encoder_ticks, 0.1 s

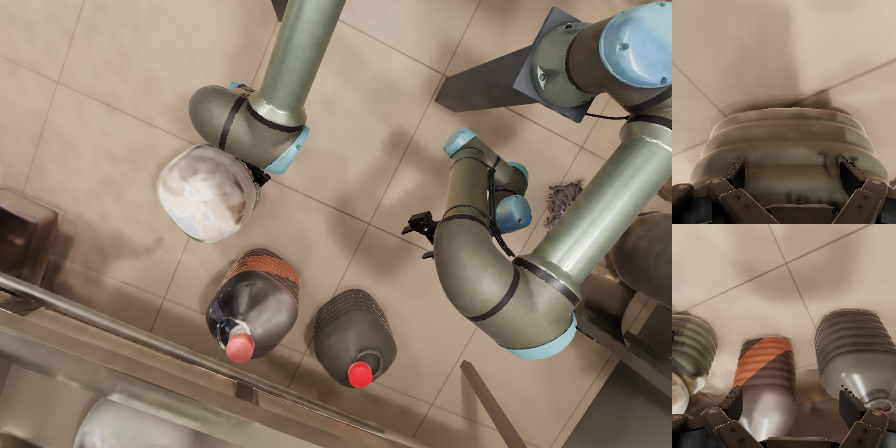R joints 256 -6 127 -255 -99 9, -479 -282 458, -62 30 -72, -43 -90 0, 88. L joints 270 27 70 -218 -107 25, -542 246 116, -49 28 -83, -49 -87 -1, 87. Camera -314 85 1531, -18 -14 -97, 43 -90 5
4958,1977,3498,-850,926,2152,88,5122,2358,2842,-428,830,2335,87

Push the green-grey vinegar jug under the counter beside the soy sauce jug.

4958,1977,3498,-850,926,2152,88,5115,2350,2840,-435,832,2329,87
